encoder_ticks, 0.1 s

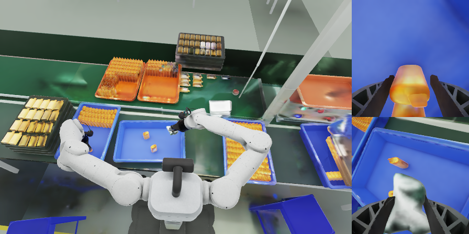R joints 12 -48 -16 -105 147 38 -24, 419 42 203, 13 61 -78, 47 -73 -49, 41. L joints 150 24 -99 -57 -51 8 -57, 334 611 49, 0 0 -100, -75 -67 1, 55. Camera -189 10 1273, 55 1 -83, 5 -100 2
2180,1499,1865,851,3717,2479,1776,41,3757,2320,920,1397,1468,2141,1402,55

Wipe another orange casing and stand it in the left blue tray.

2180,1499,1865,851,3717,2479,1776,0,3751,2314,922,1396,1470,2138,1407,58
